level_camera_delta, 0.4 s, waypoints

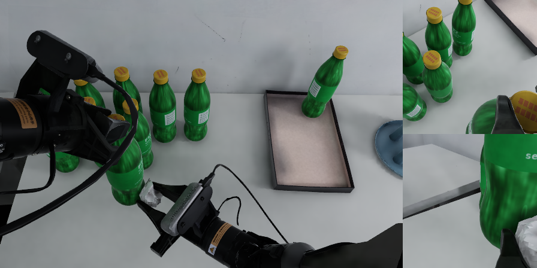R -62 558 242, -81 18 55, 56 -1 83, 33. L -100 364 260, 45 70 55, 80 -5 -60, 28. Camera 721, 4 83 56, 100 -5 0

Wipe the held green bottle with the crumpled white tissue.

R504506497497500498494 L501500499500500500472
